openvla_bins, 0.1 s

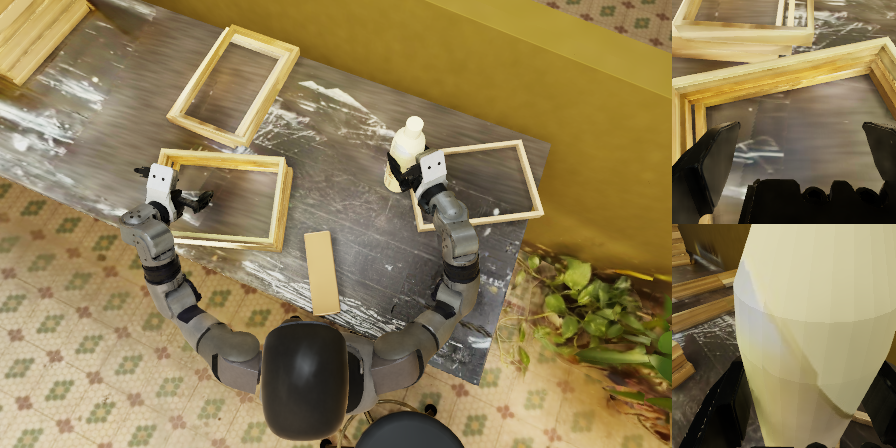R 139 -150 787, -42 -79 46, 90 -41 11, 58. L -313 -80 839, 31 -50 81, 93 33 -15, 81. Camera 917, -1 -31 -95

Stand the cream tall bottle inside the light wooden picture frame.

147 127 129 128 131 139 56 128 128 128 128 128 128 255
